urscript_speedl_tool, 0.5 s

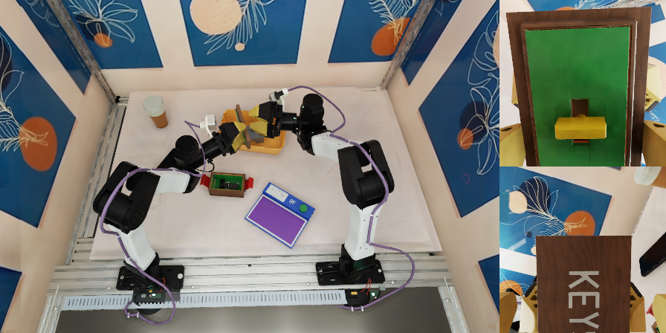R 0 722 591, -100 -1 7, 1 96 26, 92. L -36 733 553, 86 -13 50, 2 -96 -27, 76. Camera 961, -2 86 51, 100 2 0

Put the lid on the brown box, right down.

speedl(in_tool([0.000, -0.001, 0.024, 0.02, -0.04, -0.02]), a=5) # right
rq_move(0) # right
speedl(in_tool([0.000, 0.000, 0.000, 0.00, 0.00, 0.00]), a=5) # left
rq_move(63) # left
